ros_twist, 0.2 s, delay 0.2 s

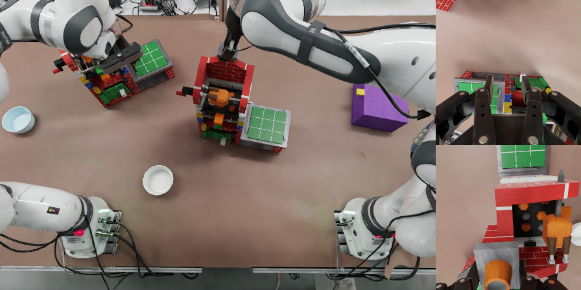R 445 12 427, 5 26 -96, -98 20 0, 49. L 445 337 321, 0 0 -100, -56 83 0, 41. Camera -68 31 1063, 32 0 -95, 1 -100 0

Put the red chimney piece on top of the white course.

right_twist: {linear: {x: 0.002, y: -0.012, z: -0.035}, angular: {x: -0.01, y: -0.01, z: -0.03}}
right_gripper: {position: 0.009}
left_twist: {linear: {x: 0.000, y: 0.000, z: 0.000}, angular: {x: 0.00, y: 0.00, z: 0.00}}
left_gripper: {position: 0.041}
